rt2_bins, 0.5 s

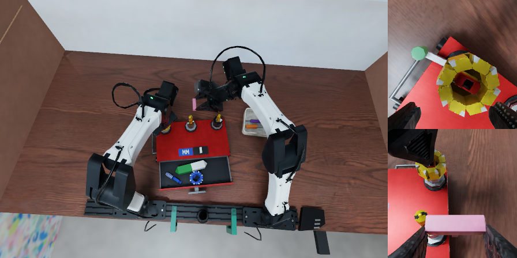R 396 52 198, -8 80 -60, 99 11 2, 45. L 318 193 148, 20 11 -97, 73 -68 7, 51. Camera -15 52 931, 38 1 -92, 7 -100 1

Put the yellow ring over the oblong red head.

0 128 128 128 128 128 128 255 123 139 131 135 91 65 167
